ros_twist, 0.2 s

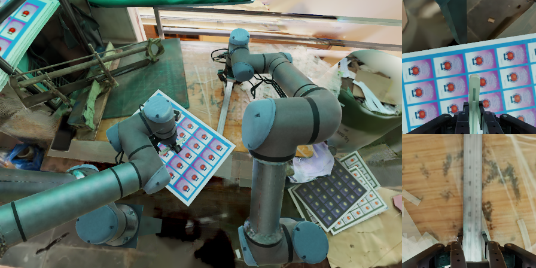R 689 -90 18, -1 0 -100, 15 99 0, 30. L 306 148 118, 0 0 -100, 70 72 0, 16. Camera 17 9 965, 38 2 -92, 8 -100 1

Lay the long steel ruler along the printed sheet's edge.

right_twist: {linear: {x: 0.026, y: 0.000, z: 0.001}, angular: {x: 0.00, y: 0.01, z: 0.42}}
right_gripper: {position: 0.000}
left_twist: {linear: {x: 0.000, y: 0.000, z: 0.000}, angular: {x: 0.00, y: 0.00, z: 0.00}}
left_gripper: {position: 0.000}
